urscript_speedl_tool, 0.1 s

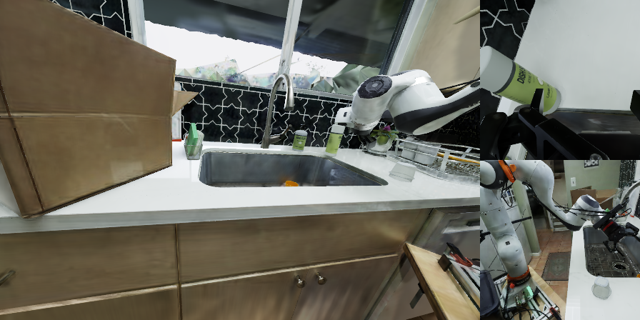R 550 82 681, 56 51 66, 33 59 -73, 88. Camera 460, 3 33 94, 100 -10 0

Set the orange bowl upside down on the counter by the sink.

speedl(in_tool([-0.240, -0.118, 0.022, 0.25, -0.15, -0.84]), a=5)
rq_move(1)
